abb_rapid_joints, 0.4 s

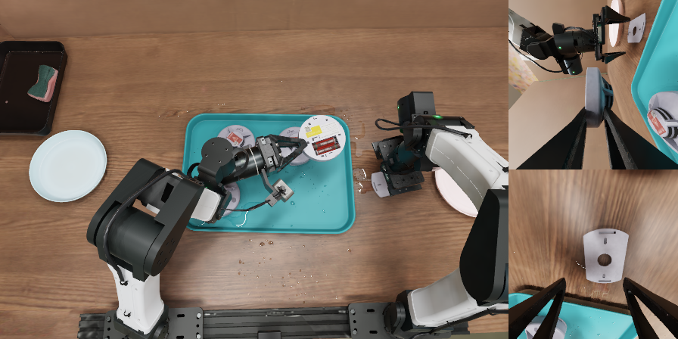R joints -3 102 62 -47 0 75, 313 -270 41, 4 0 -100, -98 -20 -4, 77. L joints -28 118 40 77 45 99, 344 -61 141, 31 -95 -1, 12 5 -99, 23. Camera 63 35 809, 33 0 -94, -3 -100 -1
T_ROB_R: MoveAbsJ [-3.2,102.2,61.6,-47.2,-0.3,75.2], vmax, fine, tool0;
T_ROB_R: g_MoveTo 77.0;
T_ROB_L: MoveAbsJ [-27.6,118.5,40.2,76.6,44.7,98.8], vmax, fine, tool0;
T_ROB_L: g_MoveTo 22.6;

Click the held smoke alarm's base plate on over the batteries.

T_ROB_R: MoveAbsJ [-3.2,105.3,58.9,-44.9,-0.3,74.3], vmax, fine, tool0;
T_ROB_R: g_MoveTo 77.7;
T_ROB_L: g_MoveTo 0.0;
